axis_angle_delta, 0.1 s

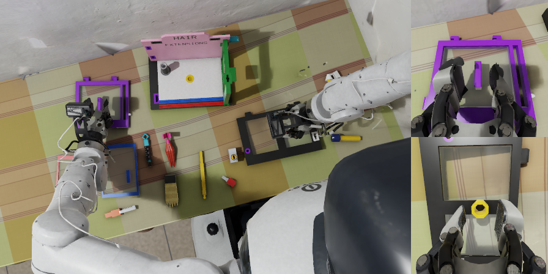R 278 -69 37, -7 53 -84, 99 -3 -10, 45. L 482 445 40, 87 -20 -44, -23 -97 -1, 35. Camera 209 171 1185, 8 -1 -100, -25 -97 -1

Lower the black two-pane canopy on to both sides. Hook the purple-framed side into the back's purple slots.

right position: -0.1 0.0 -0.7; rotation: 0.55 0.74 0.39 0.1; gripper: 4.5
left position: 0.2 -0.1 -0.6; rotation: -0.69 -0.72 0.02 0.2; gripper: 3.6
